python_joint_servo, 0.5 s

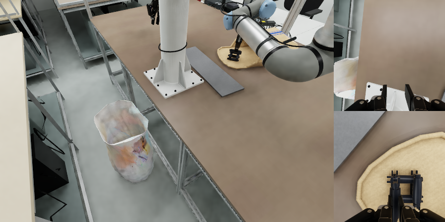R joints 30 -46 93 -95 109 -56, 407 -66 85, 0 0 -100, 82 58 0, 12. L joints 9 -95 -152 -69 -95 165, 9 245 235, -26 2 -97, 96 12 -25, 33. Camera -474 -682 634, 34 57 -75, 85 -52 -2
right.servo_j([0.525, -0.809, 1.622, -1.664, 1.905, -0.975])
right.gripper.move(0.012)
left.servo_j([0.165, -1.660, -2.656, -1.196, -1.653, 2.887])
left.gripper.move(0.033)

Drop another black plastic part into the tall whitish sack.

right.servo_j([0.530, -0.804, 1.633, -1.676, 1.908, -0.979])
right.gripper.move(0.000)
